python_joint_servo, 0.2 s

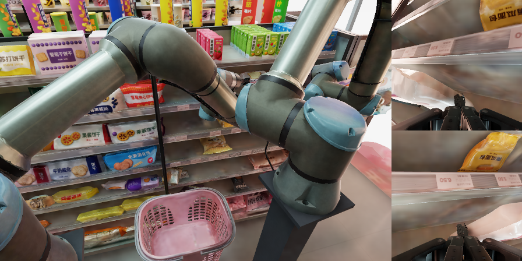R joints 26 -46 121 -186 -29 -52, 568 -615 -98, 86 24 -44, -16 96 21, 0. L joints 28 -19 64 -202 -83 -21, 603 -467 -98, 55 -74 -39, 68 67 -30, 0. Camera -254 84 343, 76 -28 -59, -35 -94 0
right.servo_j([0.459, -0.808, 2.107, -3.249, -0.500, -0.908])
right.gripper.move(0.000)
left.servo_j([0.495, -0.327, 1.113, -3.529, -1.445, -0.373])
left.gripper.move(0.000)

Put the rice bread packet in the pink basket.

right.servo_j([0.444, -0.908, 2.266, -3.257, -0.510, -0.951])
left.servo_j([0.490, -0.447, 1.346, -3.626, -1.453, -0.388])
